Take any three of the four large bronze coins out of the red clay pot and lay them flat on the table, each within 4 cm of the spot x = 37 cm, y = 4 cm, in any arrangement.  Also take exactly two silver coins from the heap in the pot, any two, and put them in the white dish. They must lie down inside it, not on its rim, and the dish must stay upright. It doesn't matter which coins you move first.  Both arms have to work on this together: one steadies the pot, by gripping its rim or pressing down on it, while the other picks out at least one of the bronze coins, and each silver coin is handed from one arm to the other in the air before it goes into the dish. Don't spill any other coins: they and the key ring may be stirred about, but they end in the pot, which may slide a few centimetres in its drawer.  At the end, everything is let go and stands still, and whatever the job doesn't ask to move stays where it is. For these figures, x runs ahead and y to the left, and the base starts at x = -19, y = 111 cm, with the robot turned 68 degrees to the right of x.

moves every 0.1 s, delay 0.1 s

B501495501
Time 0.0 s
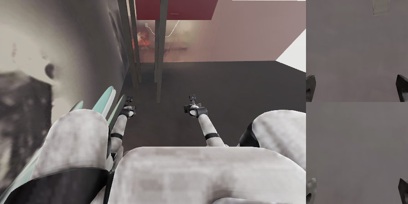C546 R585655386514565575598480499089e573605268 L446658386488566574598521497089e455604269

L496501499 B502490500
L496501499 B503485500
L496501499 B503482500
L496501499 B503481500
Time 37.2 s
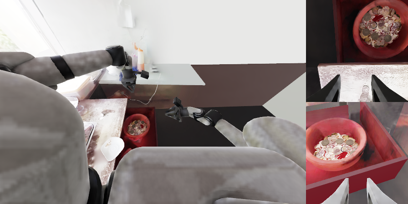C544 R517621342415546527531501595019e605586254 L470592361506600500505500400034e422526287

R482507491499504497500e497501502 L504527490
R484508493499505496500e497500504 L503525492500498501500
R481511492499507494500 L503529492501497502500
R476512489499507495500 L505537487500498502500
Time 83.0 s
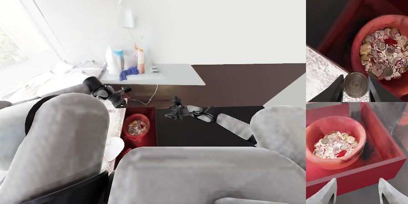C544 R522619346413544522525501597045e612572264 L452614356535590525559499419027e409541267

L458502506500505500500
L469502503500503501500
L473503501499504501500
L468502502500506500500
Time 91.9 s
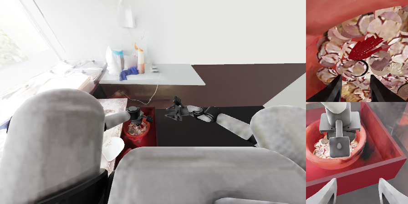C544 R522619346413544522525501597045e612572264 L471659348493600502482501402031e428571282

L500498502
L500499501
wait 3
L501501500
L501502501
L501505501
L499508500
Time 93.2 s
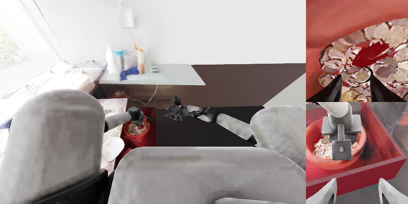C544 R522619346413544522525501597045e612572264 L472662349493600503482501402031e429572282

L499502499
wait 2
L499501499
L499502499
L499502499
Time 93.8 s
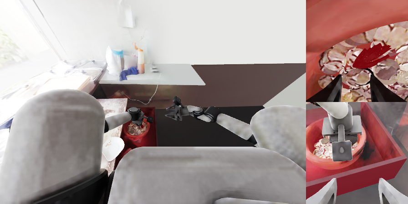C544 R522619346413544522525501597045e612572264 L472662349493600502482501402031e429573282

hold
hold
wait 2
L500499500500500500487
L500500500500500500487
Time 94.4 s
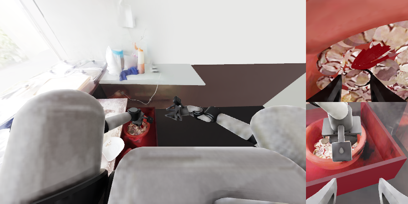C544 R522619346413544522525501597045e612572264 L472663349493600502482501402025e429573282

L500499500500500500493
L500499500500500500495
L500499500500500500495
L500499500500500500495
L500497500500500500505
L500494500
L500485500
L500476499
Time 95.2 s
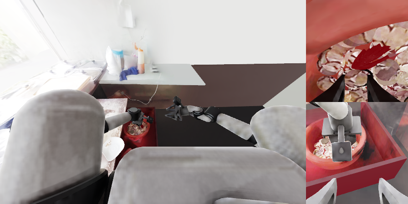C544 R522619346413544522525501597045e612572264 L472660350494600503481502402024e428571282

L498471499
L497472498
L498484496
L499494495
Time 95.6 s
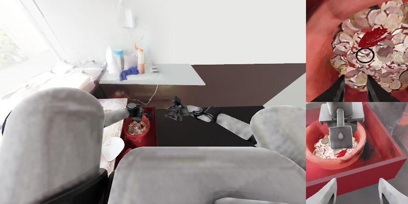C544 R522619346413544522525501597045e612572264 L471651351494600505482504402024e426567282

L500500494
L501501494
L501500495
L502500495
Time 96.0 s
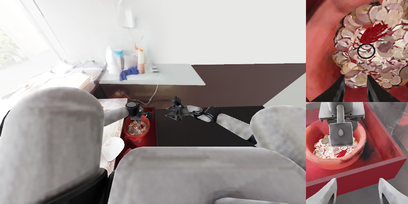C544 R522619346413544522525501597045e612572264 L471651350493600504482503402024e426567282

L501500496
L501500498
hold
hold
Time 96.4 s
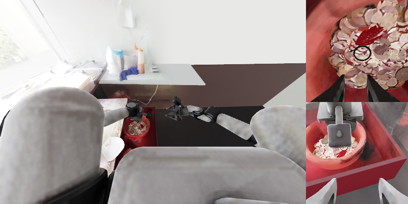C544 R522619346413544522525501597045e612572264 L472651350494600503482502402024e425565282

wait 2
L500485500
L499470500
L499459503501500499500
L497469504
R491497498506499505500 L496474500497495494500
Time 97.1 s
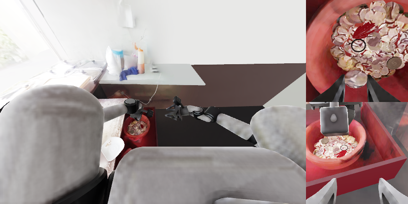C544 R521619347412543523525500597045e611574264 L473639348497600500483500401024e422560281

R482495497512497509500 L496471498494490489500
R478497495514497511500 L494472499494488487500
R478498495514497512500 L496480496494488486500
R477496495514497513500 L496486493492488486500
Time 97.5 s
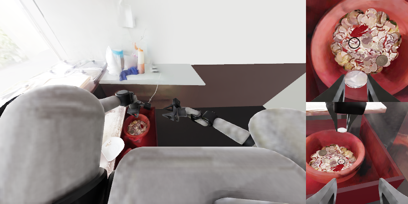C544 R515617346407527525522485596045e608580262 L472630347514599492496493400024e418557279

R476496495514497512500 L496487494493488486500
R476495494514496512500 L496484497494488486500
R475494494514496512500 L496484497494488486500
R476496495514496512500 L496485496493488486500
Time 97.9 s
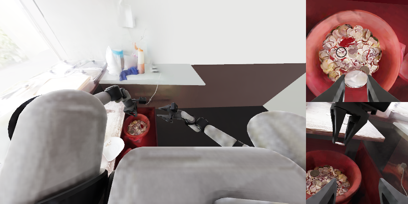C544 R505614344403503523521467592045e597591261 L471623344539591484511478403024e414555274

R475494495514496512500 L496485497493487486500
R476494495514496512500 L496486497493487487500
R475493494515496512500 L495486497493487487500
R476494495515496512500 L495486497494487487500
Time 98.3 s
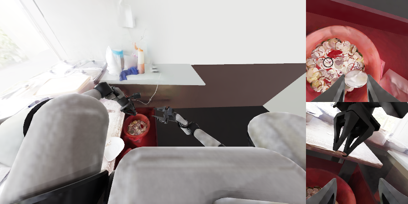C544 R496613341403483516523452585045e583599263 L472616342560578483521464409024e412554270

R476493496515496512500 L494486497494487487500
R475492497515496512500 L493487496493488487500
R474489498515497512500 L493487497493488486500
R468485499514497510500 L493488499494488488500
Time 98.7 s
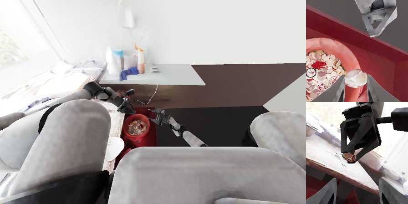C544 R487611339406465506527441576045e568603270 L471610339577562486526449418024e409552266

R466484499511497509500 L494489499495489490500
R470484500509498507500 L495491500496491492500
R475486501505499504500 L494494502498493494500
R480488501 L494495503499495496500
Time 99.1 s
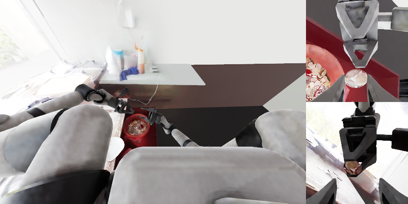C544 R476606339410457500530435570045e556603275 L471607337585551490527439425024e408549263

R483492500 L495495503500495497500
R487494500 L495496504500496498500
R489493500 L496497503500497499500
R491494501 L497497503500497498500
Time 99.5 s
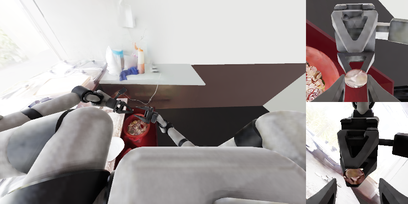C544 R472605339409458499529435570045e552603275 L470605337587548492528437428024e407547262

R492495501 L496497504501497499500
R493495501 L496497505502497499500
R493495501 L496497505501497499500
R492495500 L496498504
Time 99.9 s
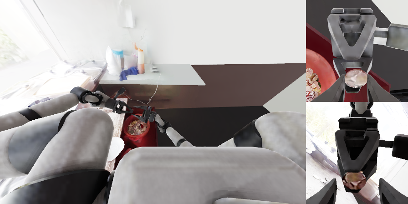C544 R469603339409458499529435570045e551603275 L471604337589545493527435430024e407546262

R495496500 L496498504
R498498501 L496499505
L497499505
L497499505
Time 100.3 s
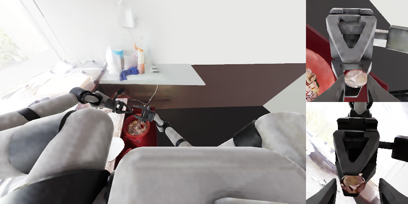C544 R468602339409458500530435570045e550603274 L470604336589545493528434430024e407546262

L497499505
L498499504
L498500502
L499499502
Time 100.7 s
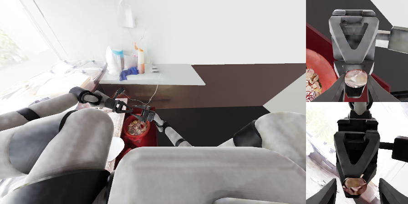C544 R468602339409458500530435570045e550603274 L470604338589545495529435429024e407546262

L499500501
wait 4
R499500499
R498500499
R498500499
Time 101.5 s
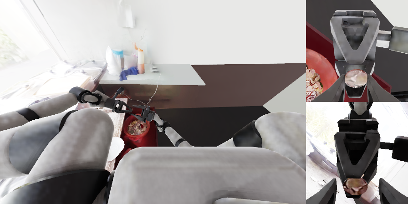C544 R467602339409458500530435570045e549603274 L469604338589545495529436429024e407546262

hold
R500500499500500500473
R500500499500500500473
R500499499500500500485
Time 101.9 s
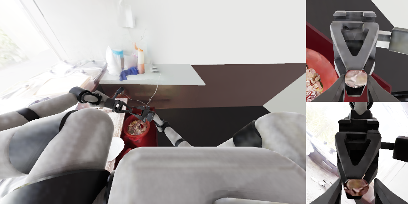C544 R467603339409458499530435570023e549603274 L469604338589545495529436429024e407546262

hold
hold
hold
R500499500500500500506
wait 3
L500499499500500499514
